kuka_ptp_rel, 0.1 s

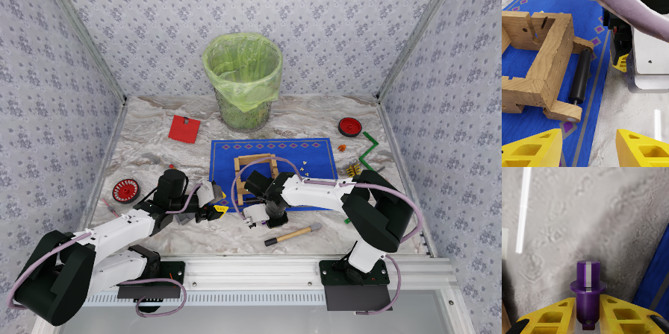R joints 53 100 56 -44 -3 -51, 167 -65 22, -1 6 -100, 97 25 0, 14. L joints -25 66 17 9 43 29, 197 90 97, 23 -85 -47, -97 -25 -1, 35. Camera -112 -2 853, 50 0 -87, 0 -100 -1

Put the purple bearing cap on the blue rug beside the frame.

R: PTP_REL {A1 -0.01, A2 -0.14, A3 -0.14, A4 0.11, A5 0.05, A6 -0.35}
R: GRIP(0.0)
L: GRIP(35.4)
